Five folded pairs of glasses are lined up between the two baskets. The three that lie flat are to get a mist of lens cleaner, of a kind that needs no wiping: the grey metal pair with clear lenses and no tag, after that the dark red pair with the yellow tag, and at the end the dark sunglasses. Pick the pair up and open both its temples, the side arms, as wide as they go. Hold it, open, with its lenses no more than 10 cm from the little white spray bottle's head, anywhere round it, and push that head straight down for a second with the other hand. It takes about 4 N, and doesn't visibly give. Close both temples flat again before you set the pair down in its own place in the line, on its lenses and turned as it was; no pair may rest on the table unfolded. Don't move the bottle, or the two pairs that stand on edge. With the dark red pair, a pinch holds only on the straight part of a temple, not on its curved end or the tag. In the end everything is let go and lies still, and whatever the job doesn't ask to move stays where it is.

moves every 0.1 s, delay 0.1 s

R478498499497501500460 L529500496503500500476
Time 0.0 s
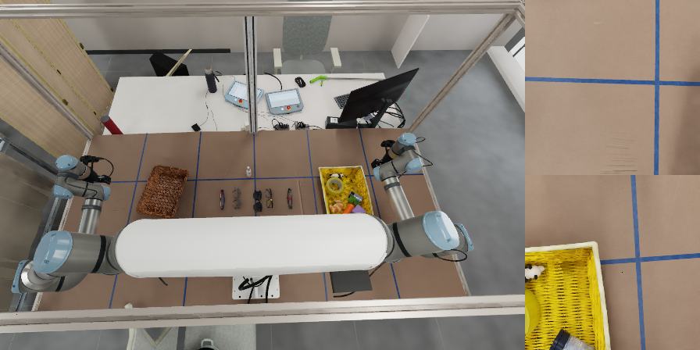C564 R681843427498600495600502497089 L273839402495599510600505505088

R456495499493501501460 L558500492506500499476
R435492499490502501460 L585500488508500499476
R420490499488502502490 L603500485510500499490
R413489498487502502460 L613500483511500499488
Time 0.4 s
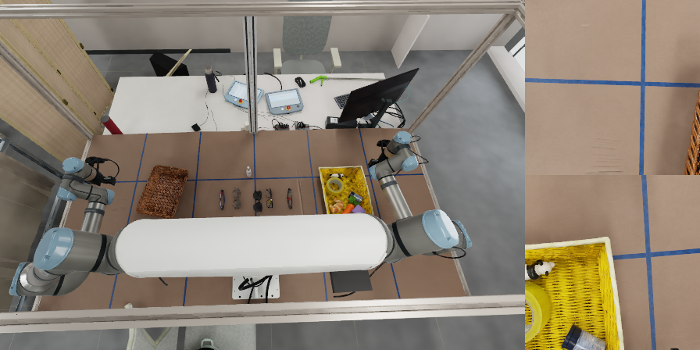C564 R671842426497599489600502496059 L287839401495599515600504506064

R410489498486502502460 L618501482511500498500
R408489498486502502470 L620502482512500498500
R407489498486502502470 L621502481512500498500
R407489498486503502483 L621504481512500498500
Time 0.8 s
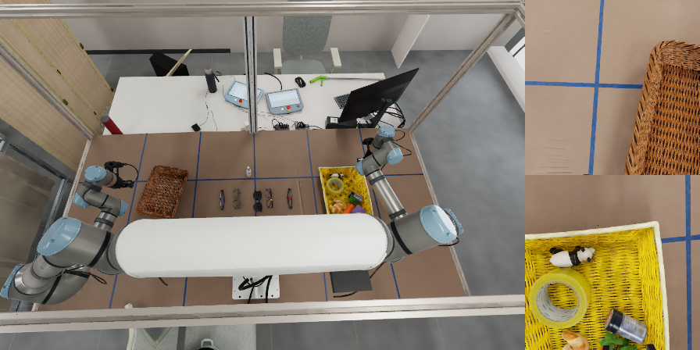C564 R650840425496597478600503493021 L315840398495597524600503506064

R407489498486503501500 L621504481512500498500
R407489497486503501500 L621506481512500498500
R407489497486502501500 L621507481512500498500
R407489497486502502500 L620509481512500498500
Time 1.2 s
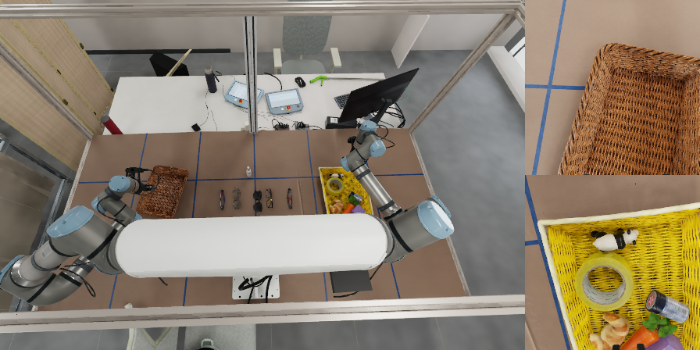C564 R628837424494594466600503491019 L344841394496594534600502506064

R407489497486502502500 L620511481511501497500
R407488497486503502500 L620513481511501497500
R407488497486503502500 L620515480511501497500
R407488498486503502500 L620518480512500498500
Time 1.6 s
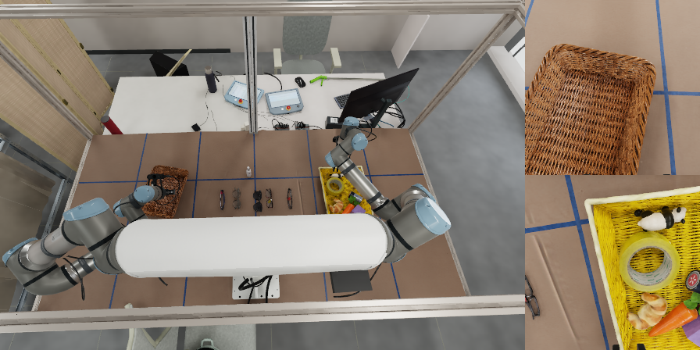C564 R606834423492589456599503488019 L373845391497591542600500506064

R407489498486502502500 L619520480512500498500
R407489498486502502500 L619523480512500498500
R407489497486502502500 L618525479512500498500
R407488497486502502500 L617530479512500498500
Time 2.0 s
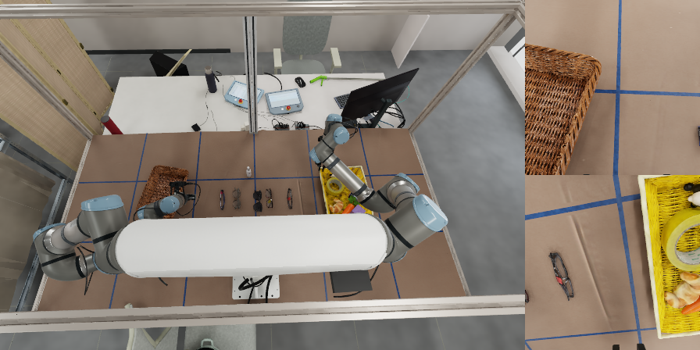C564 R584832422490583446599502486019 L401850388498586551600499506064

R407488497486502502500 L615534479511500498500
R407488497486503502500 L613540479511500498500
R407488497485503501500 L611545479511500498500
R407488497485503501500 L607552480512500499500
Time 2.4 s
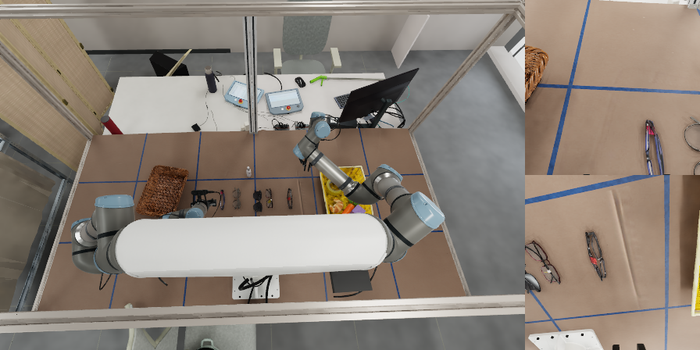C564 R562829421488576436599502483019 L429859384499581559600497506064

R407488497486502501500 L604558480512500499500
R407488497486502502500 L598567480509500499500
R407488497486502502500 L592575480506500499500
R429491498489502502500 L568559485503500499500
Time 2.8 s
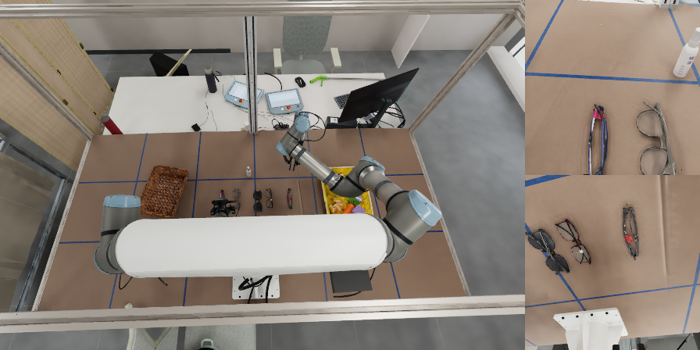C564 R540827420486568428598500481019 L453874380499575566600496505064

R451493498493501501500 L545542490
R471495498496501501500 L526524494
R485497498 L513512497
R492498499 L506505498
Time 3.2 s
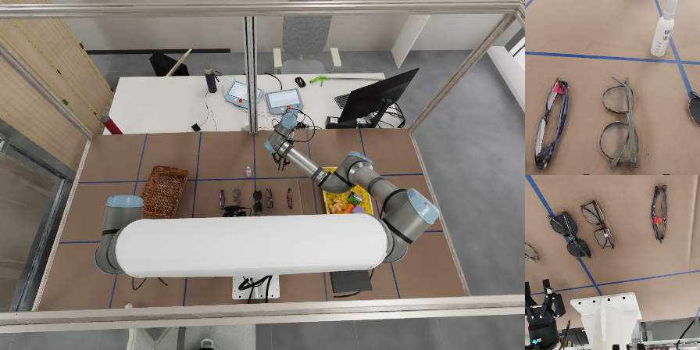C564 R529825419485563424598500480019 L464883378500574567600495505064

R495499499 L503502499
R497499500
hold
hold
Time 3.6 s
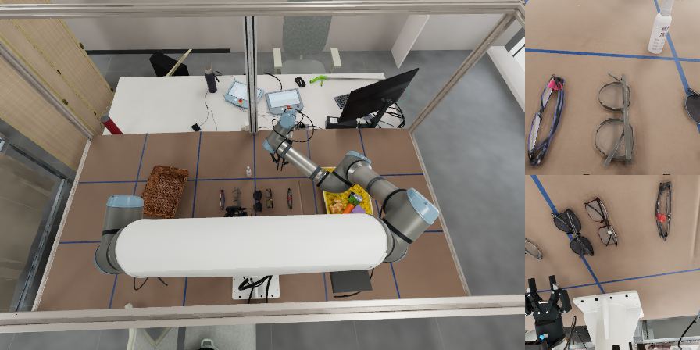C564 R527825419484563424598500480019 L465884378500574567600495505064

hold
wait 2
R488513507508503493500 L495504511508499501500
R474525514516505486500 L490509521516497501500
R462537520524508480500 L490512528524497501500
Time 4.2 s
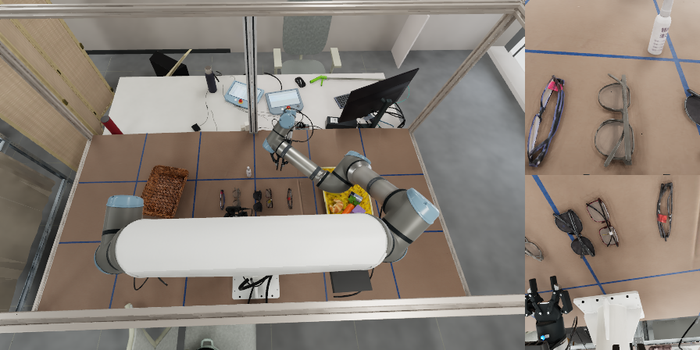C564 R526826420486566426598498479019 L464884379499572569600495506064

R454544524529510476500 L492514531529497501500
R448546527532512475500 L495514531528498501500
R445548529534513474500 L497514530526499501500
R442549531536513474500 L498514528521499501500
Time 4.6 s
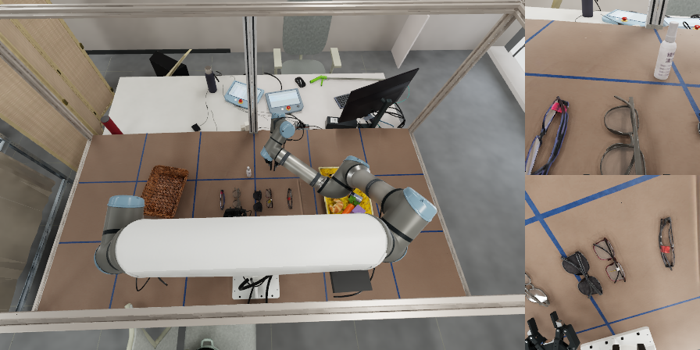C564 R515836425496583444594485471019 L462888387496555584600496507064

R442550532536513474500 L499514527516499501500
R440548532536513474500 L499513523511499501500
R441547532536513474500 L499511522507499500500
R455535524527510480500 L499510516504500500500
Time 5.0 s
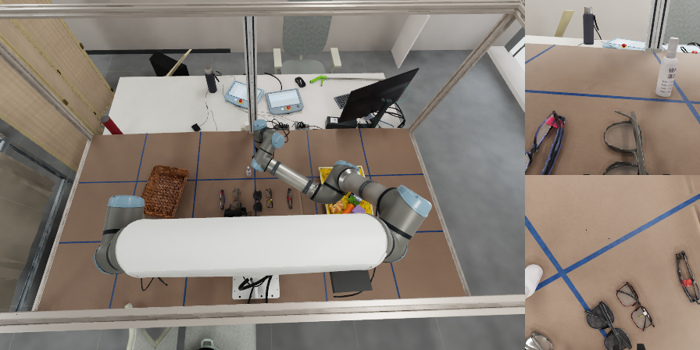C564 R502849432512595471586476455019 L461891392495544590600496507064

R469523516519506487500 L499509511
R481512509511504493500 L499508506
R490506505505502497500 L498508503
R495503502 L498508500
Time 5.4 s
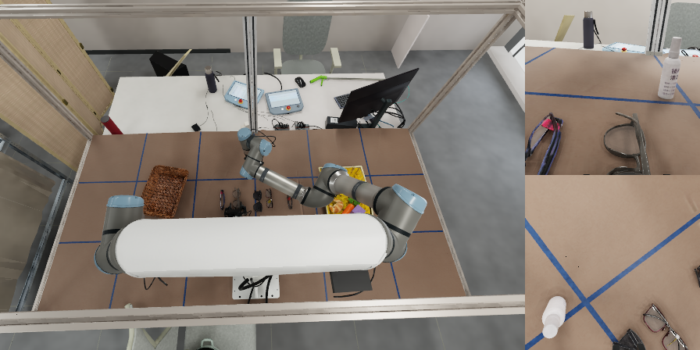C564 R495854436521597485581475447019 L461893395496542591600495507064

R498501501 L498508499
L498506499
L499504499
L499503499
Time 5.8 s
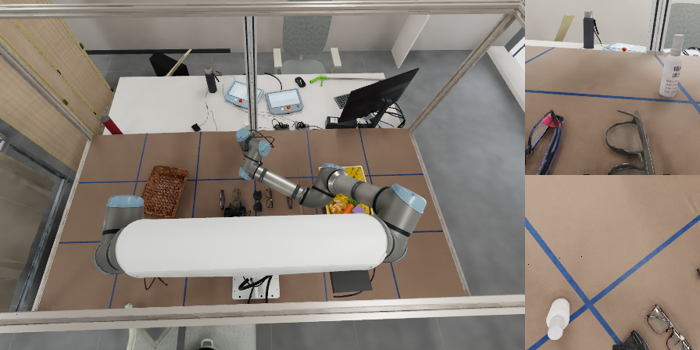C564 R494855436521597486580475446019 L461894395496541591600495507064

L499503499
L499503499
L499503499
L499503499
L499503499
L499503499
R501501501 L499503499
R502501501 L499503499
R502501501 L499503499
R501501501 L499503499
L499503499
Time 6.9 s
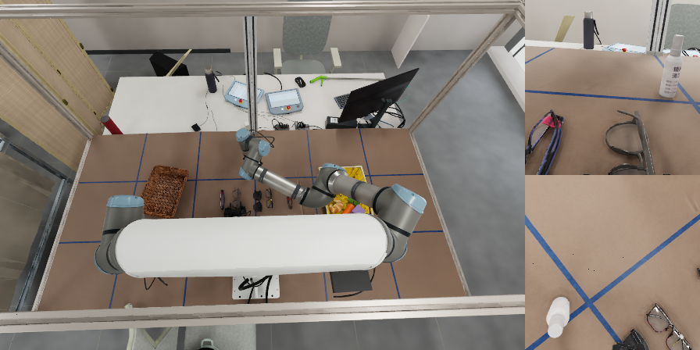C564 R494854436521597486581475446019 L461894395496541591600495507064

L499503499
L499503499
L499503499
L499503499
L499503499
L500500499
L500496500
L500497500
L500497501
L500498501
L500500501
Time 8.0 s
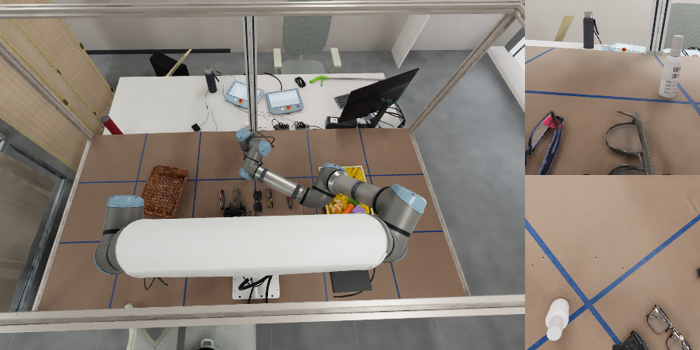C564 R494855436521597486580475446019 L461893395496542591600495507064

hold
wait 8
L500500500500500500460
L500500500500500500460
L500500500500500500460
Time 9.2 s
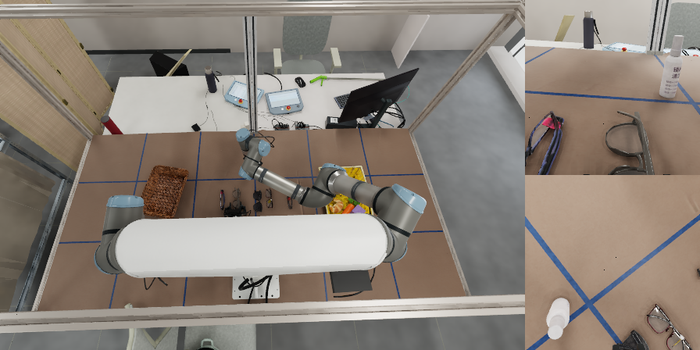C564 R494855436521597486580475446019 L461894395496542591600496507064

hold
L500500500500500500460
L500500500500500500460
R501501501 L501480501500500500460
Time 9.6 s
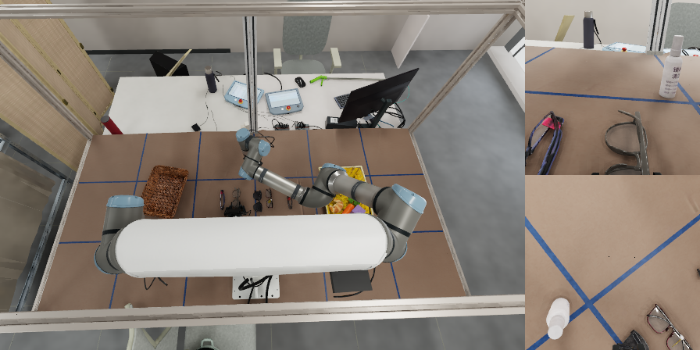C564 R494855436521597486580475446019 L461894395496542591600495507049

R501502501 L503460503500500500460
R501502501 L510444510499509499490
R501502501 L516434517499517498490
L527439528499525496490
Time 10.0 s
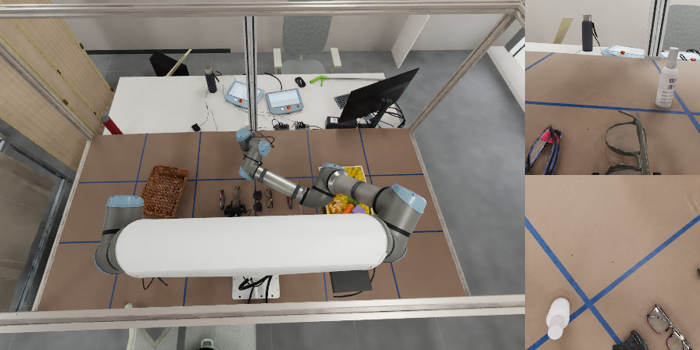C564 R494855436521597486581475446019 L462885396499543591600495504049

L536445538499531495490
L544458547499534494490
L548469554499536494490
L551479559500537494490
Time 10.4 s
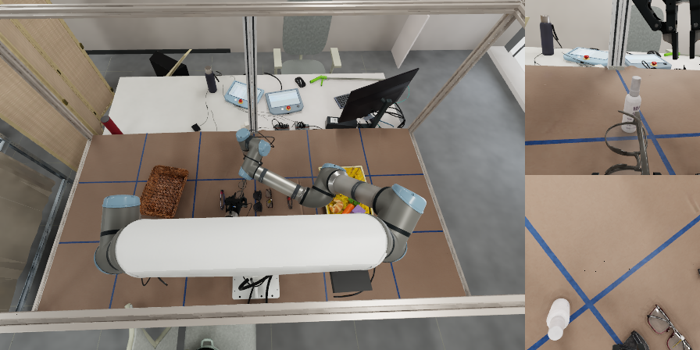C564 R494855436521597486581475446019 L469874404519544588598491483049

L553485561500537494490
L552490563500531495490
L551493564500525496490
L538495549501516498490
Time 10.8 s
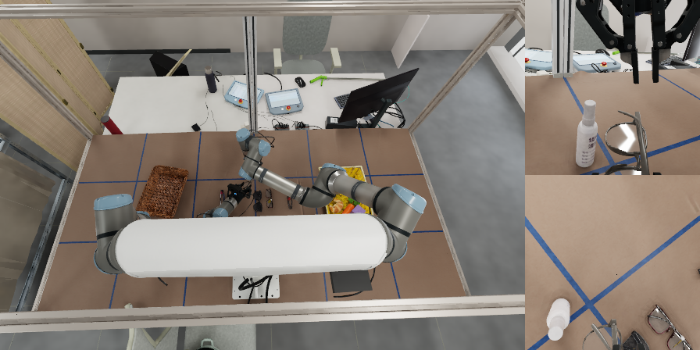C564 R494855436521597486581475446019 L483870421548543576587486453049

L525496534501510499490
L514497519501505499490
L507498510
L503499505
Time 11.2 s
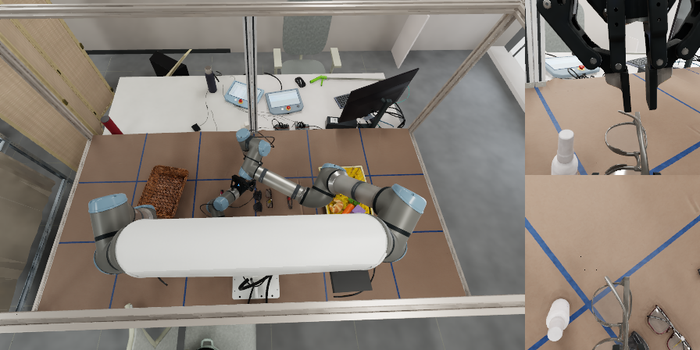C564 R494855436521597486581475446019 L489870429555542572583485446049

L501500502
L500500501
hold
hold
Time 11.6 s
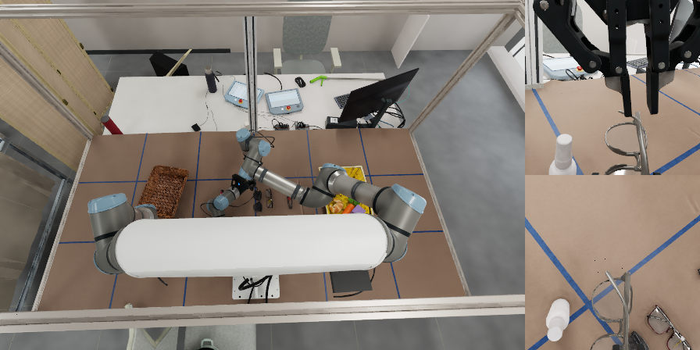C564 R494855436521597486581475446019 L489870430555541572582485445049

hold
R503517498501502499500
R507534496501505499500
R508539495501505499500
R507540493501504499500
R505529494
